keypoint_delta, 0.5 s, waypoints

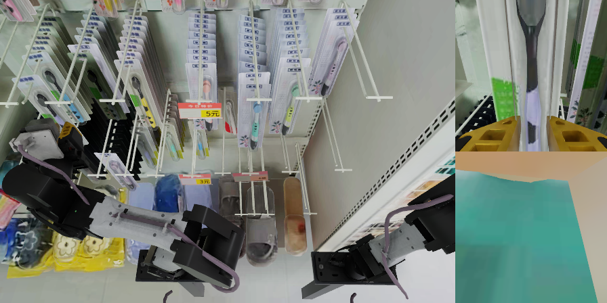R 594 582 412, 2 56 83, 100 2 -4, 94. L -359 555 375, -15 1 99, 99 -1 15, 17. Camera 1371, -2 87 49, 100 2 0

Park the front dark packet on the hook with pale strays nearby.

R500500500500500500500500500 L500498500489500498523500504
